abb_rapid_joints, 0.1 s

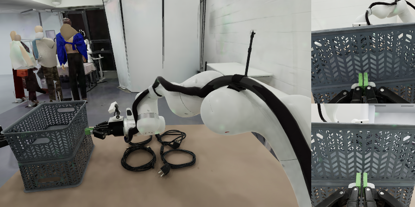R joints 23 44 19 -84 100 122 -130, 534 249 168, -13 99 -1, 99 13 -1, 0. L joints 35 26 8 -108 -67 64 142, 499 512 170, 13 -99 0, -99 -13 0, 0. Camera -151 -78 554, 93 2 -36, 1 -100 -3
T_ROB_R: MoveAbsJ [23.5,43.6,19.4,-84.3,99.7,121.8,-129.9], vmax, fine, tool0;
T_ROB_R: g_MoveTo 0.0;
T_ROB_L: MoveAbsJ [35.1,26.4,8.2,-108.1,-66.8,64.4,141.9], vmax, fine, tool0;
T_ROB_L: g_MoveTo 0.0;

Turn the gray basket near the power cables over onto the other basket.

T_ROB_R: MoveAbsJ [24.9,45.4,19.4,-81.4,99.5,123.0,-129.2], vmax, fine, tool0;
T_ROB_L: MoveAbsJ [34.2,25.5,7.9,-109.7,-67.6,65.6,141.9], vmax, fine, tool0;
